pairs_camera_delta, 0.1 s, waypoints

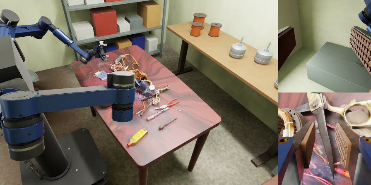R 80 4 1264, 31 18 93, 33 90 -29, 24. L -203 -257 1142, 52 14 -84, 17 95 26, 59. Camera 918, 0 -75 -66

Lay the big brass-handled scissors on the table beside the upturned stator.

R: position x=+4 y=+10 z=+0 rotation rx=+9.2 ry=+1.7 rz=+27.5 grip=+1 | L: position x=+1 y=+1 z=+1 rotation rx=+0.3 ry=+0.3 rz=+0.9 grip=+1
